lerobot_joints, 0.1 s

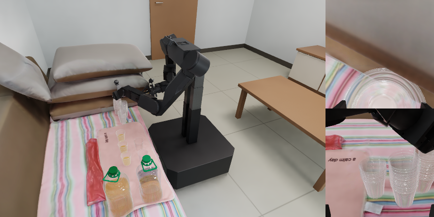R joints 18 33 62 -124 -6 -66 8, 342 -159 216, 97 0 -26, 0 -100 0, 84. L joints 36 11 -62 65 25 -4 -40, 535 -265 185, 35 -70 -62, -90 -43 -2, 60. Torso joints 160. Base. Camera 674 1167 1018, -28 -77 -56, -94 35 0
{"right_j1.pos": 17.9, "right_j2.pos": 33.3, "right_j3.pos": 61.9, "right_j4.pos": -124.3, "right_j5.pos": -5.6, "right_j6.pos": -66.4, "right_j7.pos": 7.6, "right_grip.pos": 84, "left_j1.pos": 35.6, "left_j2.pos": 10.8, "left_j3.pos": -62.0, "left_j4.pos": 65.1, "left_j5.pos": 25.3, "left_j6.pos": -4.3, "left_j7.pos": -40.2, "left_grip.pos": 60, "t1.pos": 159.5, "forward.pos": 0.0, "left.pos": 0.0, "turn_left.pos": 0.0}

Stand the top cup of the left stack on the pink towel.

{"right_j1.pos": 17.9, "right_j2.pos": 33.3, "right_j3.pos": 61.9, "right_j4.pos": -124.3, "right_j5.pos": -5.6, "right_j6.pos": -66.4, "right_j7.pos": 7.6, "right_grip.pos": 85, "left_j1.pos": 35.7, "left_j2.pos": 10.6, "left_j3.pos": -62.1, "left_j4.pos": 65.2, "left_j5.pos": 25.2, "left_j6.pos": -4.5, "left_j7.pos": -40.1, "left_grip.pos": 57, "t1.pos": 159.5, "forward.pos": 0.0, "left.pos": 0.0, "turn_left.pos": 0.0}
